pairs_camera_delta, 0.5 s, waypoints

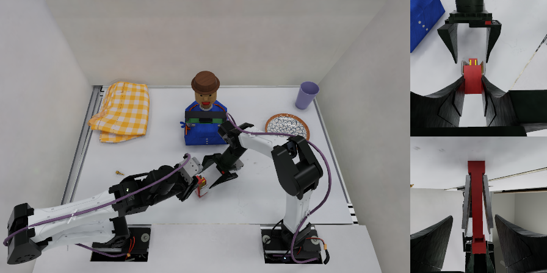R 7 159 896, -56 73 39, 59 68 -43, 69. L -36 154 807, 69 -18 70, 60 68 -42, 27. Camera 935, -2 -53 -85

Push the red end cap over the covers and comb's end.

R: position x=-5 y=+17 z=+6 rotation rx=-0.4 ry=+0.3 rz=+0.3 grip=+1 | L: position x=+1 y=+0 z=-1 rotation rx=+0.1 ry=+0.2 rz=-0.1 grip=-27
